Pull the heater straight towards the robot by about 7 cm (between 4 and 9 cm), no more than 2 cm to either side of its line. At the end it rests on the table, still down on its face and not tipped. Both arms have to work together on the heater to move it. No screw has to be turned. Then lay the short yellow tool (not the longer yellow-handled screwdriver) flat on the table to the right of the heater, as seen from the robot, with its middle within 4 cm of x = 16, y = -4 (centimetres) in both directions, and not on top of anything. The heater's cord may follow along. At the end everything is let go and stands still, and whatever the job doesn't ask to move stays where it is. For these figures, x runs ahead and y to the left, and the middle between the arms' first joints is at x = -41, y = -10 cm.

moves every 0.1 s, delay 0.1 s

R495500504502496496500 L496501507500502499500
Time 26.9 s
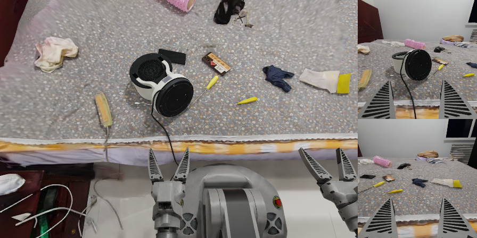C569 R623665283498535594600503501119e601614122 L491661284498535594600499502119e491612120

R490501507504493492500 L492503513499504499500
R487500510506490489500 L489505520499505499500
R484500511507488487500 L488505525499506498500
R483500513508487486500 L487504528500506498494
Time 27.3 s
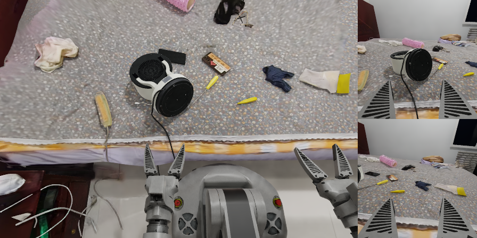C569 R619665286492530595599491511119e606617123 L487663289504536593600498497119e487619124

R481500514508487487500 L487503529500507498494
R479500516508487487500 L488503527499507498495
R478500517508487486500 L489503526499507498500
R477500518508487486500 L490503524500507498500
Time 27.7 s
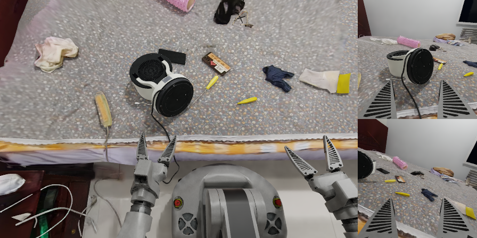C569 R611666291480523595592471526119e615624126 L481665299513537592599495488111e479631135

R475500519508487486500 L489503522500506498500
R473500520508487486500 L490503520499506498495
R470500521508487487500 L491503519499507498495e472505526
R468500522508487487500 L491502517499507499495e473502524
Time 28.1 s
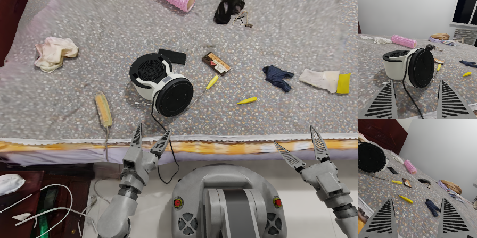C569 R602666298467518593578450537119e624633134 L477666307523538590597492479107e469637146

R468501523507488487500 L491502516499506499500
R479499515505492492500 L495500510499504499500
R480499515505492493500 L495500509499504499500
R473502519506490490500 L495502510499505498500
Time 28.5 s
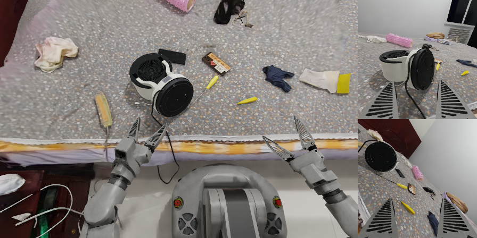C569 R592667306457516589564436542119e630641144 L474667312530539587595490472103e461637153

R477500517505492492500 L495502508499504499500
R477499517505492492500 L495500508500504499500
R471502519505491490500 L496500509500505499500
R476500518505492491500 L495499508500504499500
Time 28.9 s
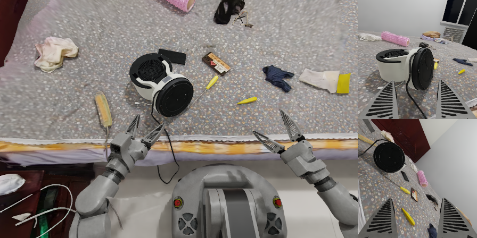C569 R581668312449516584551426545119e635647154 L472669315536539584593487466103e456637159

R477500520506492491500 L496498508500504499500
R472502521506491490500 L496498508500504499500
R476500519505492491500 L496498508500504499500
R477499520505492491500 L497498507500504498500
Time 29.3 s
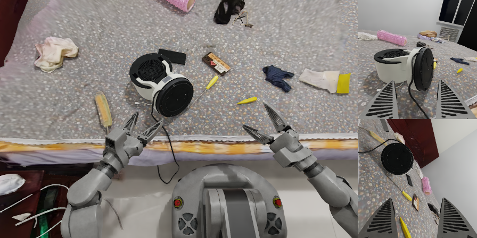C569 R571669320441517579536418544119e638652167 L470669317541540582591486461103e452636164

R472500521506490490500 L497499507499505498500
R476499519506492491500 L498499507500504499500
R477499520506492491500 L498498507500504499500
R472501521506490490500 L498499506500505499500
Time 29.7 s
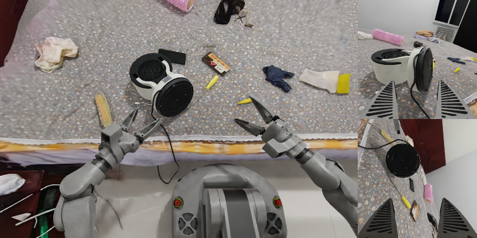C569 R561670327435519573520411541119e639655181 L469669320547540579588483456103e448634169

R478499520506492491500 L497499506500505499500
R478498520506492491500 L498499506500505499500
R473501521506491489500 L498499506499505499500
R477499520505492491500 L497498505500504499500
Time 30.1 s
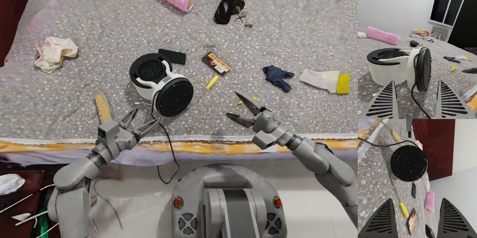C569 R550671334429524566503407536119e639657195 L468670321553540575585481450103e444632174

R477497521506492491500 L497498505500504499500
R473500522506491490500 L498499505499505498500
R477497520505492492500 L498498505500504499500
R477496521506492491500 L498497505500504499500
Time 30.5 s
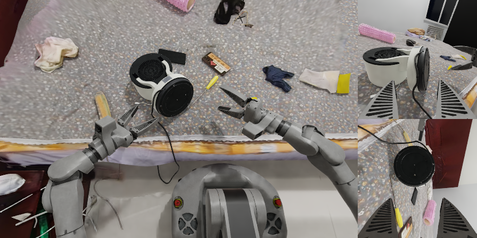C569 R540672341425529559487405529119e637656211 L468670323558540571581479445103e441630180

R475500520506492491500 L499498504500504499500
R477497519506493492500 L497498505500504499500
R487496512504496495500 L498498503e493490508
R489497510502497497500 L498498503e493489505
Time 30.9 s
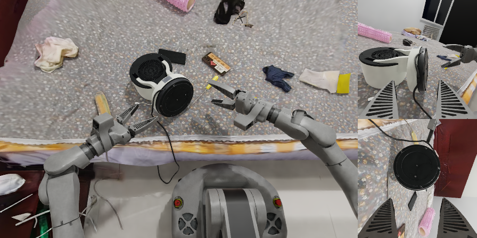C569 R532672348423533554474406521119e633653225 L467670324563539568578477441103e439628185

R488502509501497497500 L499500502500501500500
R487500508502497497500 L499502501
R489499507502497497500
R491500505502498498500 L500498501500502500500
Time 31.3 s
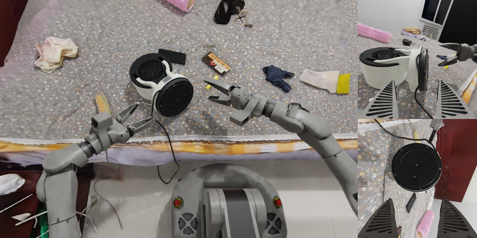C569 R527673351422535552470406518119e630651230 L467671324563539567577477441103e437625186

R493499505502498498500 Le494490505
R493500503 L499498502e494490503
R494499504501499498500
R494501503
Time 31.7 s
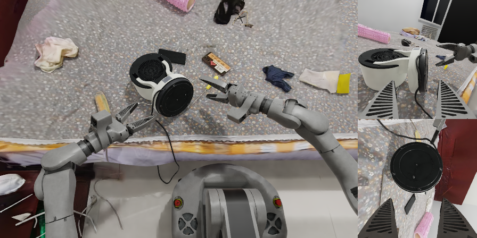C569 R525673353422536551467407516119e629650234 L467670325564539566576477439103e436623188

R494501503501498498500 L500501500500501499500
R496501502
R498499501 L500498501e496491503
L501498501e496492502
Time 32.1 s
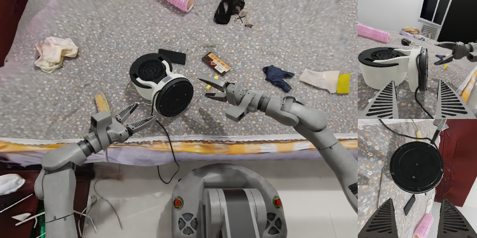C569 R523673354422537550465407515119e627649236 L467670325565538566576477439103e436623188

L498502499
hold
hold
hold
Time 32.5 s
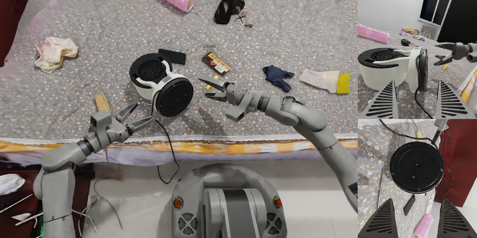C569 R523673354422537550465407514119e627649236 L466670325565539566576477439103e435621188

hold
hold
hold
hold
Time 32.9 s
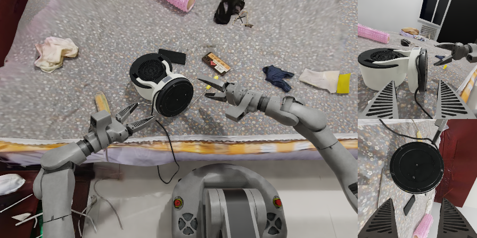C569 R523673354422537550465407514119e627649236 L467670325565538565575477439103e435621189

R492504506 L507504507
R483508513 L513508514
R478508517 L517506519
R477507519 L517506521
R477506519 L517506521
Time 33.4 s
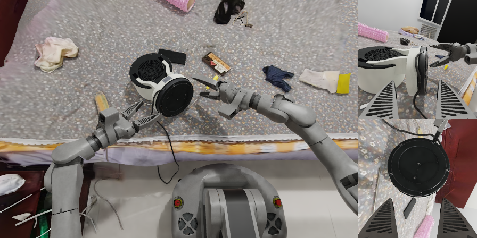C569 R517677359422538549465408514119e621647240 L472674330565539565575476439103e436623192

R477506519 L515506520
R483503514 L510503515501500501477
R489501510 L507501511501500501477
R495500505500501501476 L503500506500500500460
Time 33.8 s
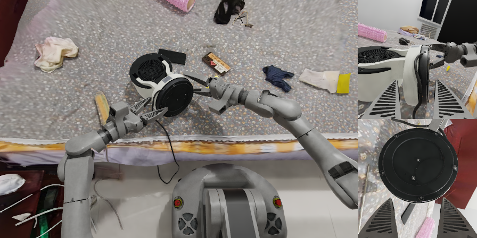C569 R509680364421537549465407514119e613644246 L478676336565539565575477438083e437625197

R498499502500501501476 L500500503500500500460
R499500500500500500460 L500500501500500500460
R498501498500500500468 L500500500500500500460
R496500496500500501481 L500500500500500500460
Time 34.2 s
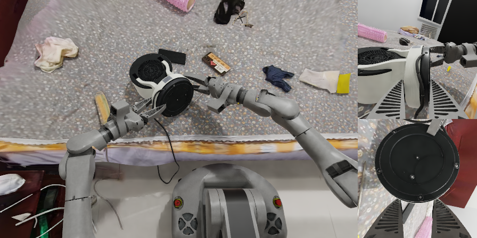C569 R509680366422537551465407514071e612643247 L478677337565539565575477438061e437626198

R494500493
R494501488 L501499496
R494501483 L502499492
R495501475 L503500484
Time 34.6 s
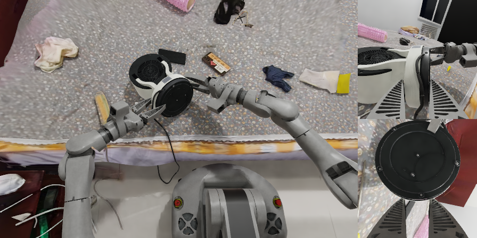C569 R509680366423537552465407514060e612644245 L478677336565539565575477439061e437626197

R495502470 L504501478
R495502467 L505501475
R496502468 L505501476
R496503475 L505501483
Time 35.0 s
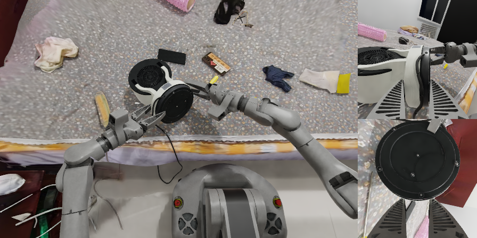C569 R509680358423537552465407514060e616649239 L478677328565539565576477439061e437625189

R495503478 L504501486
R495502479 L504501487
R495502479 L505501488
R495502483 L505500491
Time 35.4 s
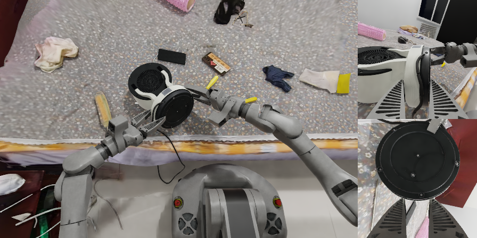C569 R509680352423537552466407514060e618651234 L478677322565539566576477439061e437625184

R495501486 L504499494
R497501490499498500515 L504499496500501500540
R498500494499498500515 L503499498500501500540
R499499496499498501509 L503498499500500500534
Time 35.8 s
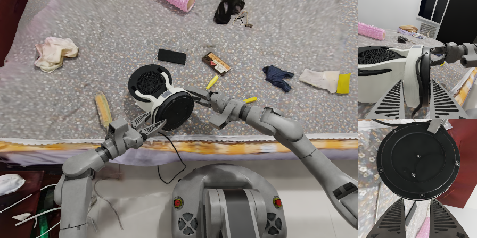C569 R509681349422537551465407514069e619652232 L479677320565539565576477439079e438625182

R503499502 L502499499500500500508
R505498504 L500499498
R505498504 L499499499
R504497503
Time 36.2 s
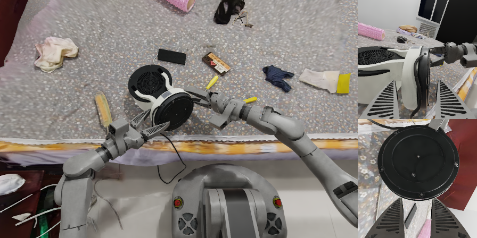C569 R509681349421537549465407514073e620652233 L479677320565539565576477438099e438625182

R503497503
R503497503
R503497503
R503498502
R502499501
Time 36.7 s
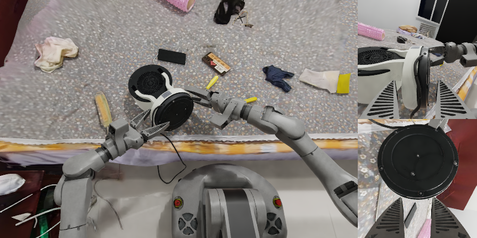C569 R510680349421537549465407514073e620652233 L479677320565539565575477438099e438625182

hold
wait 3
R513495496496503498500 L497498497
R527490491492505496500 L494496495
R520494493495503497500 L497499495
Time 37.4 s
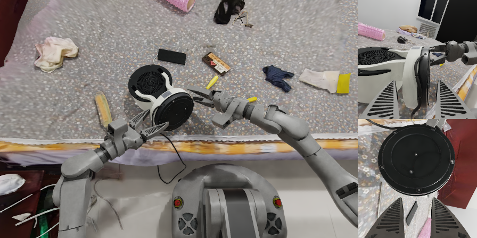C569 R513678349423540550464408519073e621652232 L478676319565539566576477439099e438624181

R521498494492505495500 L494497492
R530497494487508493500 L489493488
R529495498486509493500 L486492484
R523500500485508492500 L486492483
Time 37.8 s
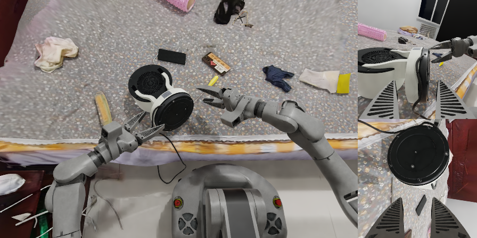C569 R524677346431553549459416535073e624652231 L474674316565539566576477439099e437623178

R520497503486508492500 L487493484
R520494506486509493500 L488493485
R520494505486509493500 L490494487
R520494505486509493500e500479531 L492495490
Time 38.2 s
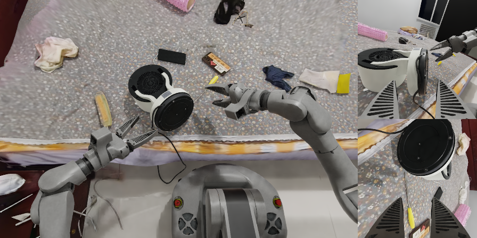C569 R534678346445571543455431557073e621649238 L468671310565539565576477439099e437620173

R520495505486509492500e511472537 L494496492e496488496
R525497508486509491500 L495497494e495487497
R527494510487509491500 L494500495
R531492513487510490500e524442545 L495499497
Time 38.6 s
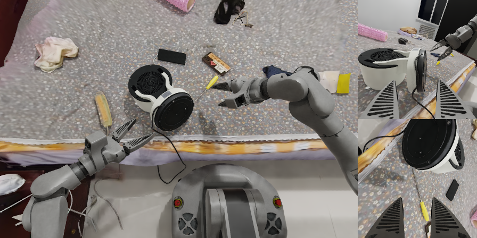C569 R540679345457585530456451575073e624637251 L466669306565539565575477439099e436616171

R532489516488511491500 L498499499
R531486519489511491500
R527491512487510491500e496442532
R526489512487510491500 Le496491502
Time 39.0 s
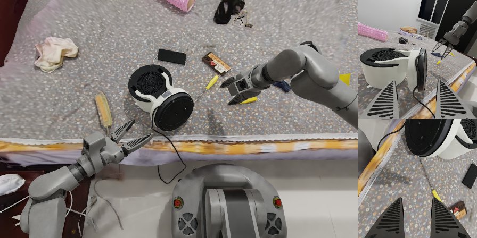C569 R551681345472595514461475589073e628617266 L465669306565539565576477439099e435616171

R525485516489509491500 Le495490502
R523488511488508491500 L499503499
R525492511489508492500
R528494514490509492500
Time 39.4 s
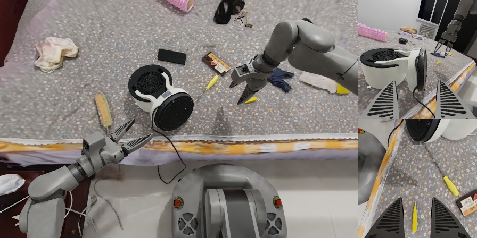C569 R562681346484599495472500596073e620598274 L465668306565539565575477439099e435614171

R525504513497505495489
R523508518504502497489e506489501
R522519507504501499494e527489501
R517513504504500499500 Le497493502
